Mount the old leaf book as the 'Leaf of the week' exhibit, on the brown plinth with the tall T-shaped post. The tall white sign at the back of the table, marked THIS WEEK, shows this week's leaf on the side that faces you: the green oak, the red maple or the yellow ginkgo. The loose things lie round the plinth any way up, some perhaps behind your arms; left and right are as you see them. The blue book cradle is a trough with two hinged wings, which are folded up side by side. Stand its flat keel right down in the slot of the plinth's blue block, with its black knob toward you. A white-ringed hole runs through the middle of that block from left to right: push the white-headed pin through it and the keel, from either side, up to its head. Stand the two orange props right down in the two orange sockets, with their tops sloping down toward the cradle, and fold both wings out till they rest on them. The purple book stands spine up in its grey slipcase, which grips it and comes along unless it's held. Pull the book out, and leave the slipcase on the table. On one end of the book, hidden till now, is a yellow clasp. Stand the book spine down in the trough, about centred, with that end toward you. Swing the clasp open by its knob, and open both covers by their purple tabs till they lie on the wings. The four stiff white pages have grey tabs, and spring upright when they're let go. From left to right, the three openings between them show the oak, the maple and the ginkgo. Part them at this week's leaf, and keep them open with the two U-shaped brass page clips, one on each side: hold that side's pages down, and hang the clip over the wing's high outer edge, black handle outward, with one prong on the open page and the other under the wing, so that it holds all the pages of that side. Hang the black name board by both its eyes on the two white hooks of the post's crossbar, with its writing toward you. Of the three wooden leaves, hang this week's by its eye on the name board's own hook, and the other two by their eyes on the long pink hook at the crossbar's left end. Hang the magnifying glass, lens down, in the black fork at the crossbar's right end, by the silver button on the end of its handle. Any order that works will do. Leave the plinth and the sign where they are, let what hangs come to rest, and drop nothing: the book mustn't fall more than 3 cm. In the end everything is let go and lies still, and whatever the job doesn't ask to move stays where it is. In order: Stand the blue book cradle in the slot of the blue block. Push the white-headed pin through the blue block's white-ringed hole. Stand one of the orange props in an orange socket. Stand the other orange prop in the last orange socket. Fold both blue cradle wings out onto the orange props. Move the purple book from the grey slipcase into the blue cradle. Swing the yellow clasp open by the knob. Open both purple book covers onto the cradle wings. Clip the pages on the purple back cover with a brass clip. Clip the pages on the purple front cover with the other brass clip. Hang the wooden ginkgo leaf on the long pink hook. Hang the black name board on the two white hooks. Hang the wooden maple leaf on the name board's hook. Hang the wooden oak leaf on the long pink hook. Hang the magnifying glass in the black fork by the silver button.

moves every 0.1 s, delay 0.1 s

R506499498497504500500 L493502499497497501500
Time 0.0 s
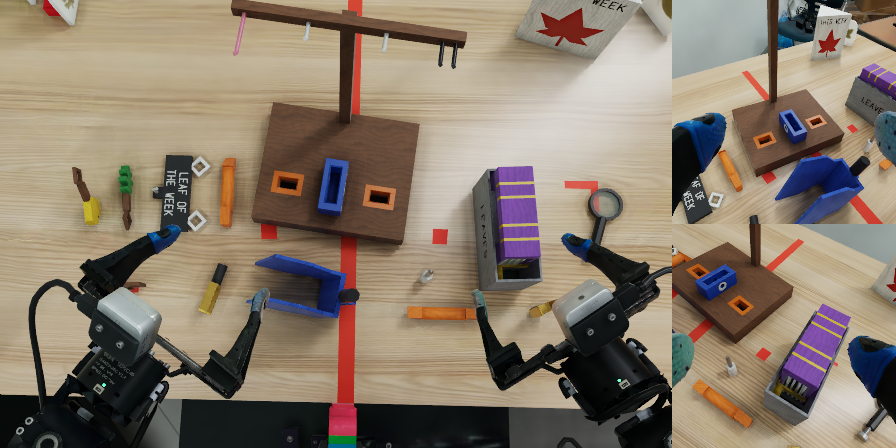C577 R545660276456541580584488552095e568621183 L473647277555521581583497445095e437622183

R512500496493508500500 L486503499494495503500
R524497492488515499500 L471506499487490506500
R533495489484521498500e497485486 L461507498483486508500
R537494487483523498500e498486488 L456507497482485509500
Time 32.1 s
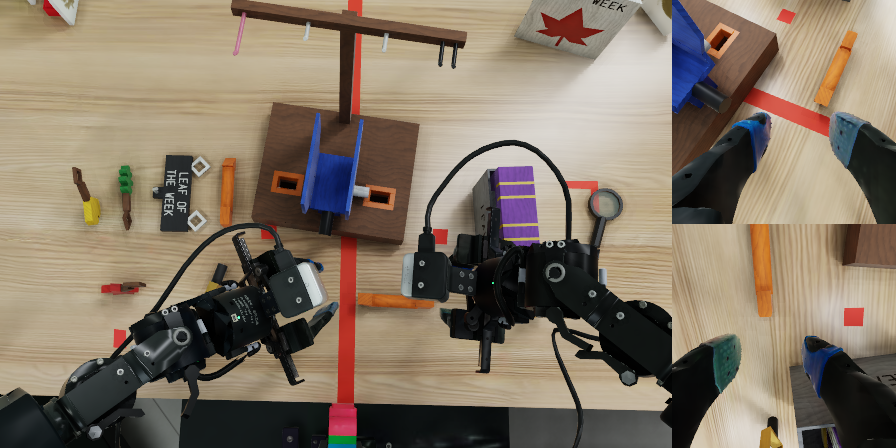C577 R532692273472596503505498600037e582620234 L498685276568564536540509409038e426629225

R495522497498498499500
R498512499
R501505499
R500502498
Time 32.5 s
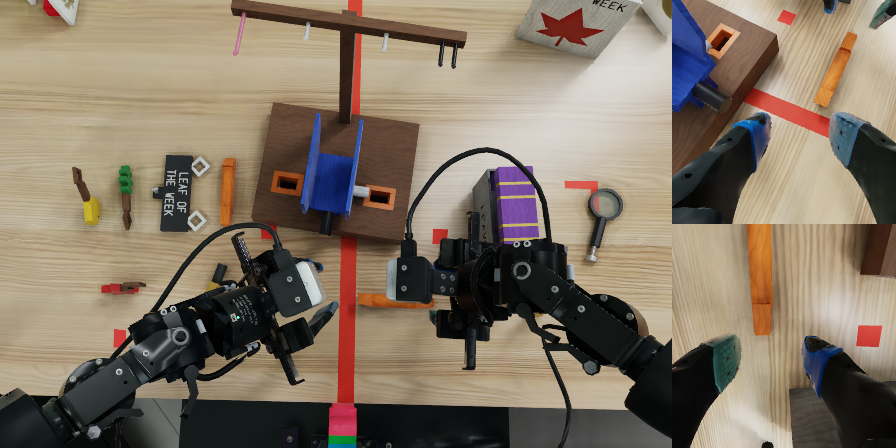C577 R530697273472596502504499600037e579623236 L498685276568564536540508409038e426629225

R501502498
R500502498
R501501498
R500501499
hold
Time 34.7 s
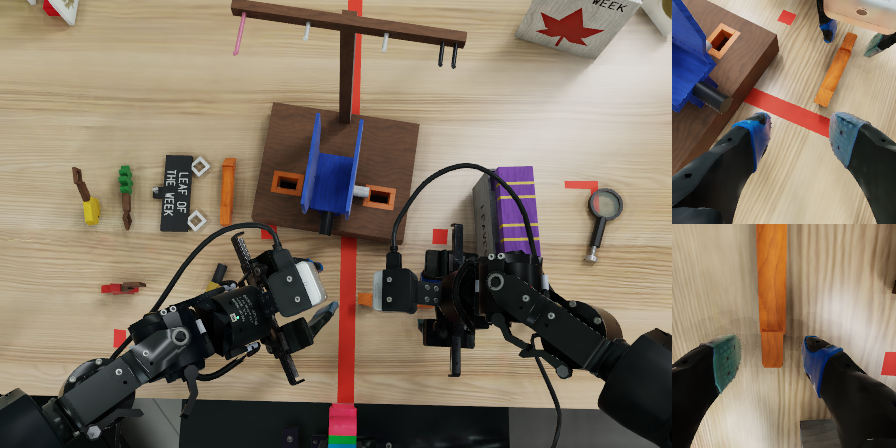C577 R528704271474597501502499600037e575627237 L498685276568564536540508409038e425629225

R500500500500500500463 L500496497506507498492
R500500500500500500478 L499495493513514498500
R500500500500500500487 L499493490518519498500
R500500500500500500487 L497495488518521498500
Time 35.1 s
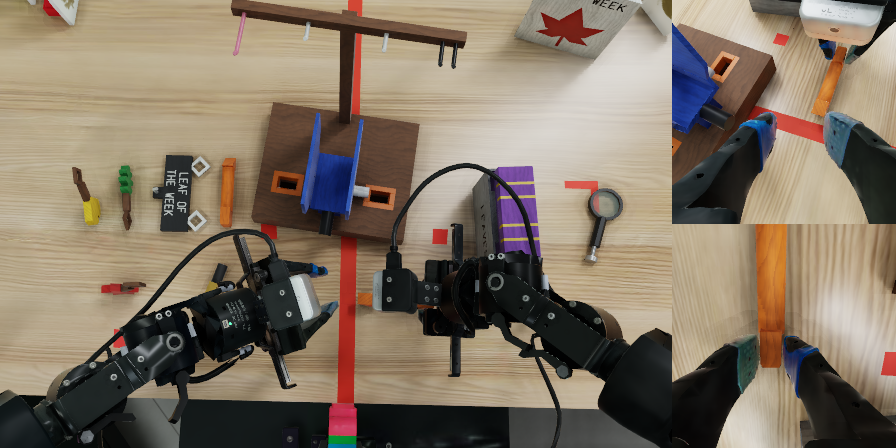C577 R528704271474597501502499600014e575627237 L499681273577553534527521406031e424627225

R500500500500500500487 L497493489519521498500
R500494500 L496494490520521498500
R500487500 L497494490520521498500
R499474501 L496494491519521498500
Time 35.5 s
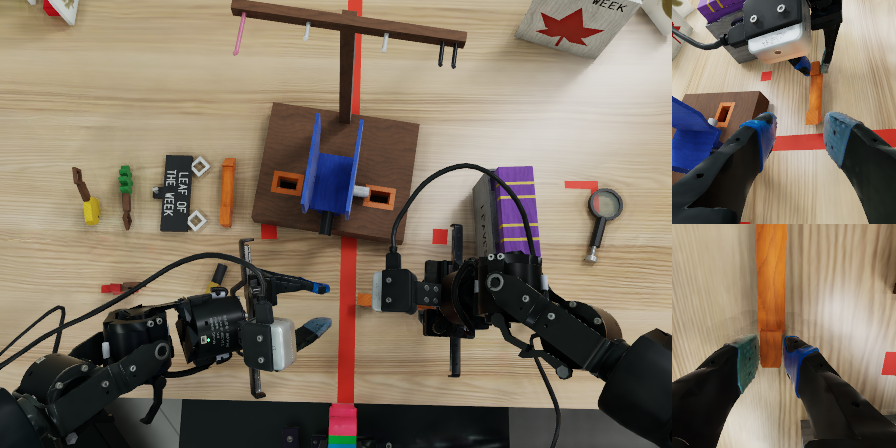C577 R527702270474597501502500600014e576626237 L499677269589540522501546411031e422625227

R500465502 L497493490519521498500
R494460497501498502490 L497494490520521498500
R488459488499495504490 L497493490520521497500
R477458472496492507490 L497494490520521498500
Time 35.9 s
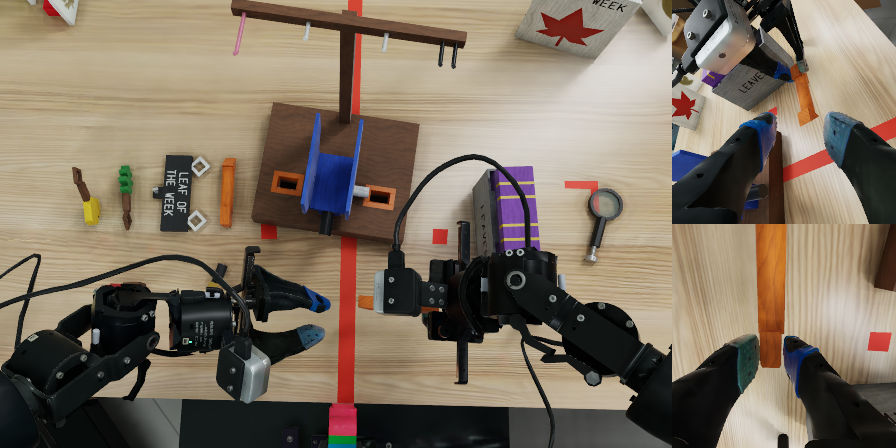C577 R526689267472596498501502600014e580622236 L498672264595531505481569430031e422624231

R471457462495489509490 L497494490520521498500
R469459459495488510490 L498493490519521497500
R473462462495489509490 L498493490519521497500e504503505
R482473474497493506490 L499493489520521497500e504503505
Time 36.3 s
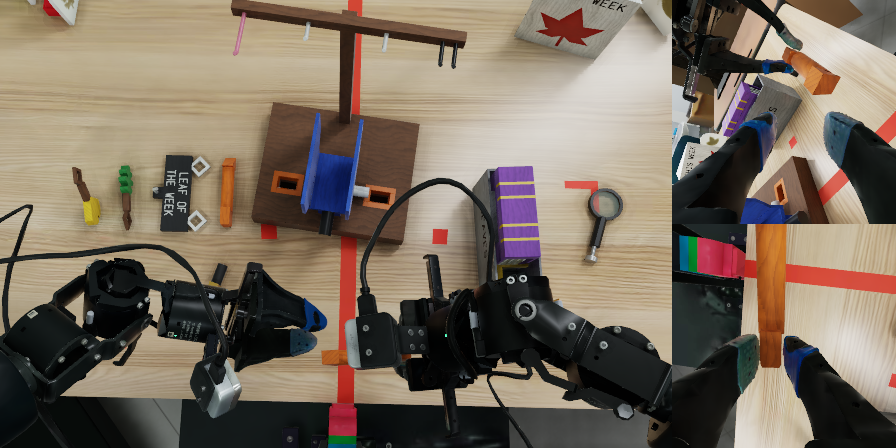C577 R514673251462591485485510598014e582620235 L497669259595527484468586460031e422623234

R489483484498495504490 L499492492520520496500
R496492493 L498494488520522497500
R498497498 L499493490520521497500
L498493489520521497500
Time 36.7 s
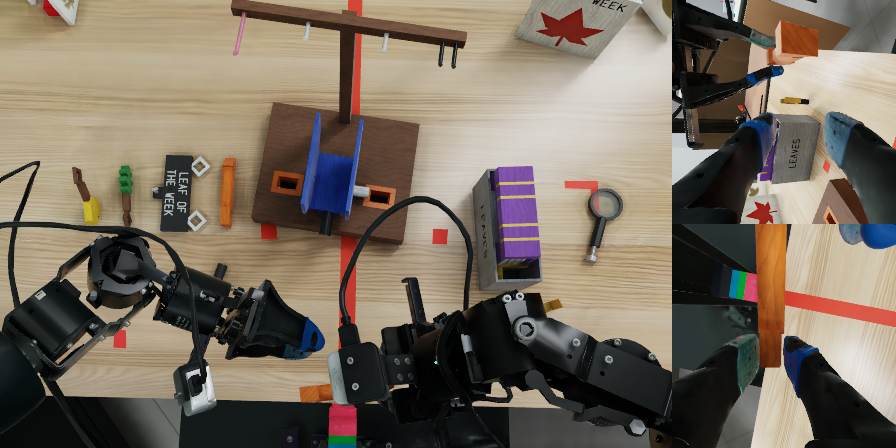C577 R512669247459589481481512598014e583619235 L496665255590528467468594494031e423623237

L499492489520522497500
L499493490519521497500
L499493490518520497500
L499496493513514498500
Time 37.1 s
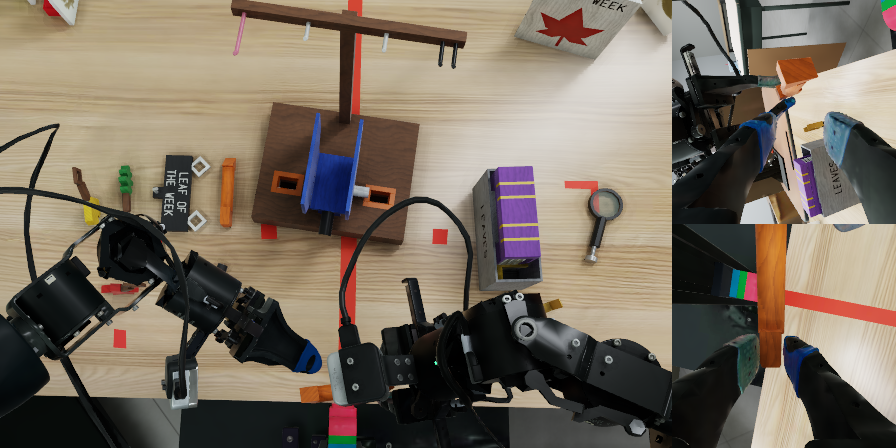C577 R512669247459590481481512597014e583619235 L496661251580534451477593527031e424622240

L499498496508509499500
L499501497504505501500
L500502499503503501500
L499503499
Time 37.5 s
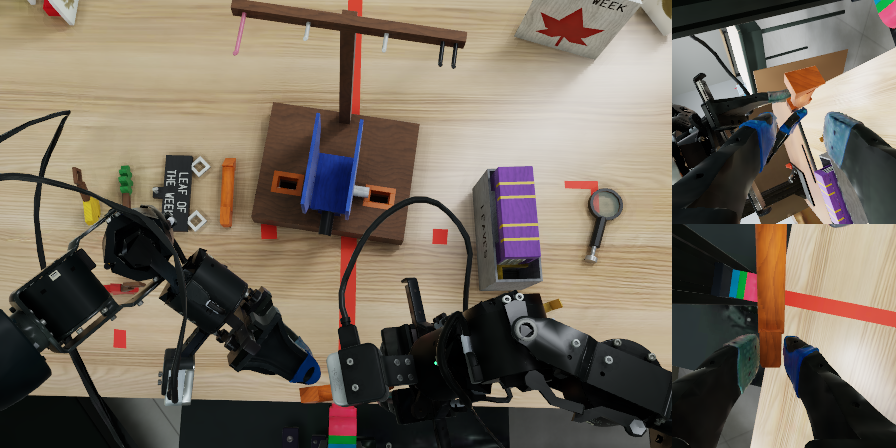C577 R512669247459590482481511597014e583619235 L496660250577536448480592534031e424621241

L499503500
L499503500
L499503500
hold
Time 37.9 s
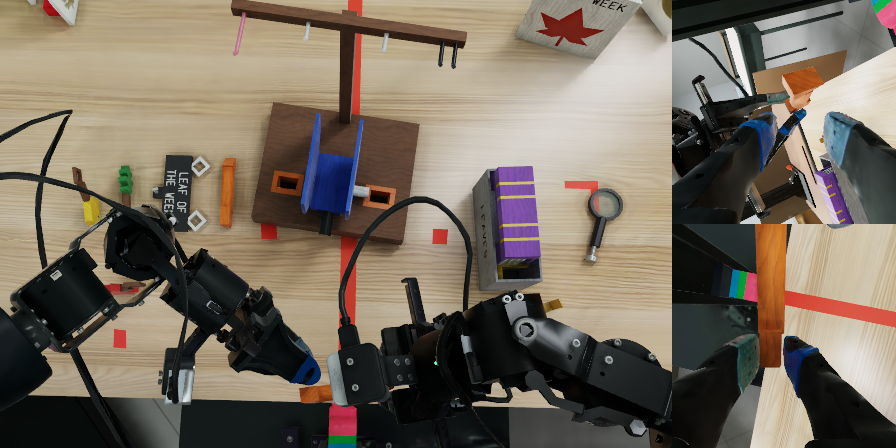C577 R512669247459590482481511597014e583619235 L496661250577537447480592535031e424621241

hold
hold
hold
L504504495
L509507490500501501500
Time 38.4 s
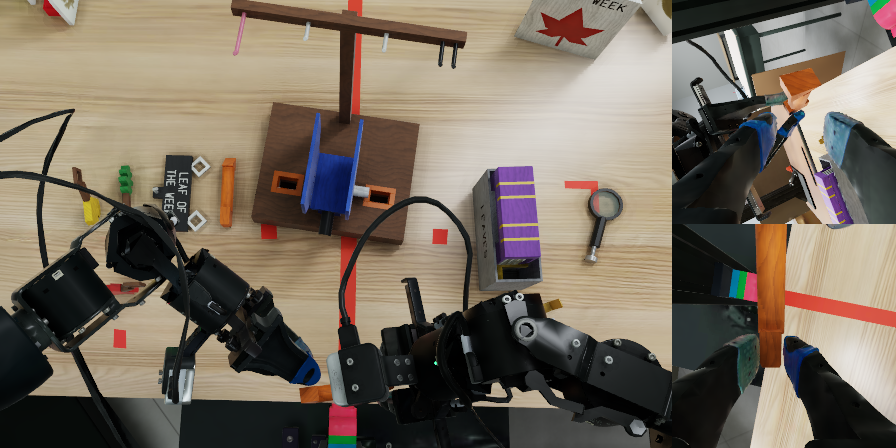C577 R512669247459590482481511597014e583619235 L496662250576538447480591537031e425622241

L513507487
L514508486
L511506489
L508504492
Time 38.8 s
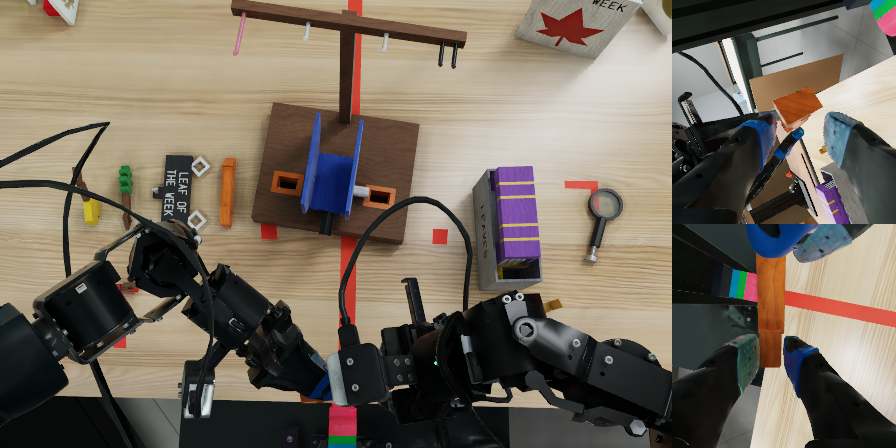C577 R512669247459590482481511597014e583619235 L500664245575539446480591537031e426623241

L504502496
L502501498
hold
hold
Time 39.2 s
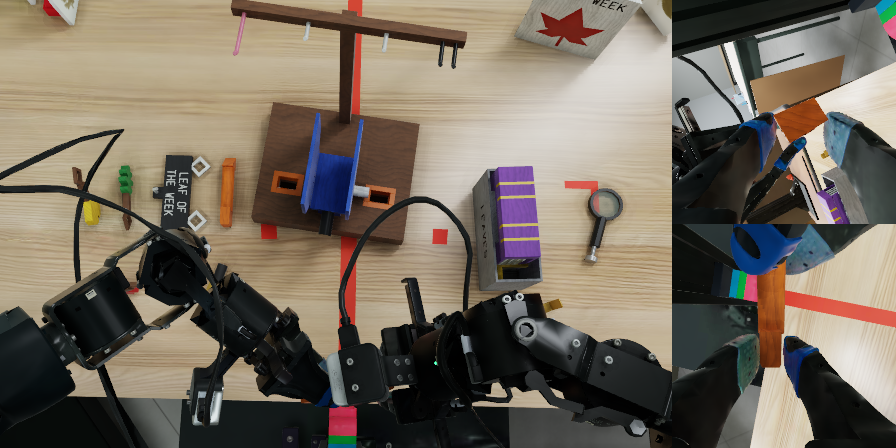C577 R512669247459590482481511597014e583619235 L501665245575538446480591537031e427624240

L500501499499500500469
L500501499499500500469
L500500499499500500483
L500499499499500500485
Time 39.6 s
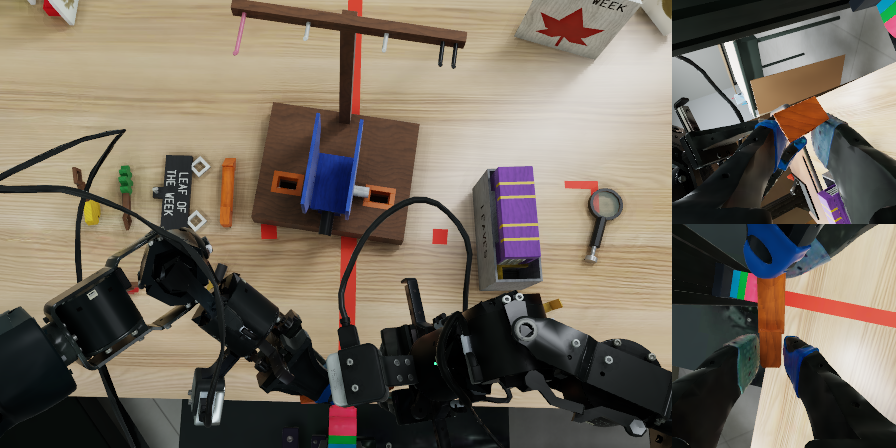C577 R511669247459589481481511597014e583619235 L502665245575538446480591537015e427624240

L500499499499500500485
L500500499499500500485
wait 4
R500499500500500500514
R500500500501500500512
R500500500501500500509
L501499502
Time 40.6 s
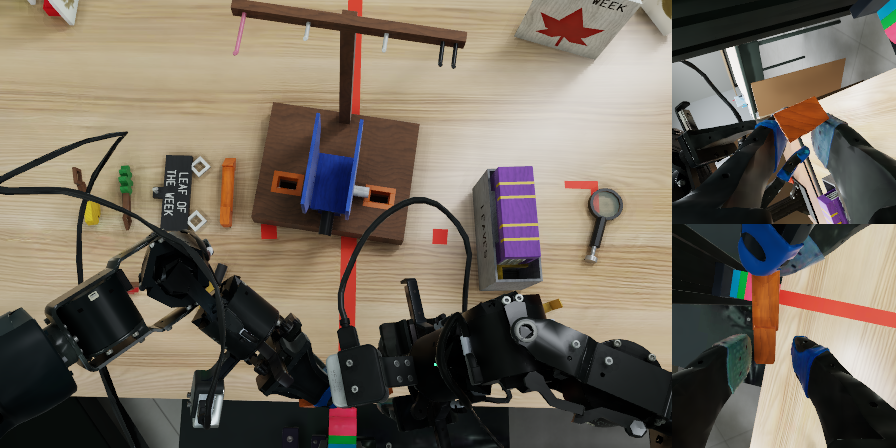C577 R511668247460590482480511597024e583619235 L501665244574538445480591537015e427624240

L501499502
L501499502
R502495501
R505490502
R510482506501501500500 L499500504497496499490
R513476509501502501500 L497500507494493499490
